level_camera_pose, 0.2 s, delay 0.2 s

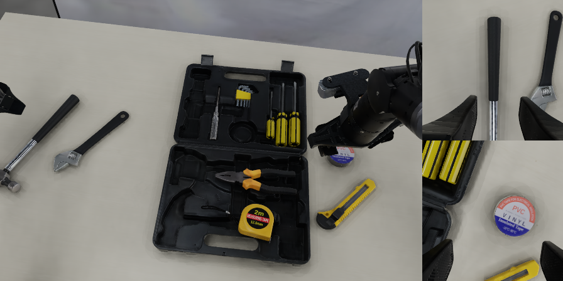R 241 623 383, -1 98 21, 97 -5 24, 73. L -374 595 456, 34 91 23, 84 -18 -51, 37. Camera 715, 0 85 53, 100 0 0
R560656346499598521597495524073 L406649364534591523584482449037

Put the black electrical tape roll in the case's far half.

R566656350499598521600500506074 L406649364534591523584482449038
